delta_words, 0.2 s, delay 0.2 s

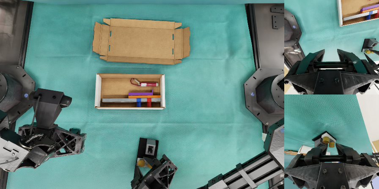R 15 650 -98, -32 87 38, -72 4 -69, 31. L -206 560 -2, 2 99 17, 99 0 -15, 50. Camera 684, 2 98 20, 100 -2 0

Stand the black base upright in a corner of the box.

R right 27 up 56 away 34 tipnear 4 cw 7 tipright 2 open 1 L right 3 tipaway 0 open 1
